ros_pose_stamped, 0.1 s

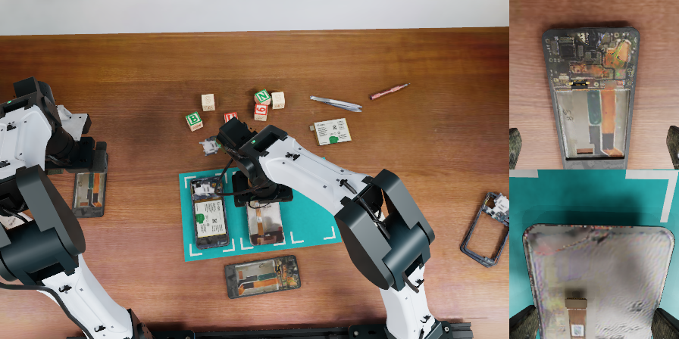R 298 9 34, -3 -1 -100, 9 -100 1, 72. L 368 394 57, -1 0 -100, 1 -100 0, 91. Camera 37 46 907, 35 -3 -94, -3 -100 1
right_pose: {position: {x: 0.2984, y: 0.0093, z: 0.0340}, orientation: {x: 0.999, y: 0.043, z: -0.016, w: 0.004}}
right_gripper: {position: 0.0716}
left_pose: {position: {x: 0.3676, y: 0.3936, z: 0.0574}, orientation: {x: 1.000, y: 0.007, z: -0.003, w: 0.002}}
left_gripper: {position: 0.0908}

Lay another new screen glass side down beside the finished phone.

right_pose: {position: {x: 0.3047, y: 0.0172, z: 0.0430}, orientation: {x: 0.999, y: 0.044, z: 0.002, w: -0.001}}
right_gripper: {position: 0.0611}
left_pose: {position: {x: 0.3675, y: 0.3937, z: 0.0574}, orientation: {x: 1.000, y: 0.007, z: -0.003, w: 0.002}}
left_gripper: {position: 0.0914}
